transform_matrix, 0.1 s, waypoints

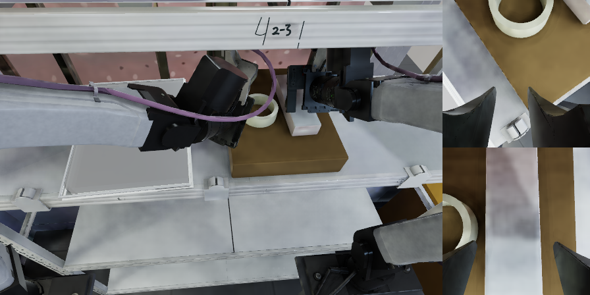R 373 -275 125, 81 0 -58, 0 -100 -1, 86. L 288 -82 136, 67 -47 -57, -58 -82 0, 36. Camera -95 -16 568, 61 -7 -79, -8 -100 3
right matrix: 0.585 -0.002 0.811 0.373 -0.006 -1.000 0.002 -0.275 0.811 -0.006 -0.585 0.125; gripper: 0.086
left matrix: 0.463 -0.575 0.674 0.288 -0.327 -0.818 -0.473 -0.082 0.824 -0.002 -0.567 0.136; gripper: 0.036

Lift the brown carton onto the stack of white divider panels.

right matrix: 0.586 0.003 0.811 0.370 0.002 -1.000 0.003 -0.276 0.811 0.000 -0.586 0.127; gripper: 0.087
left matrix: 0.465 -0.576 0.672 0.289 -0.333 -0.817 -0.470 -0.086 0.820 -0.006 -0.572 0.130
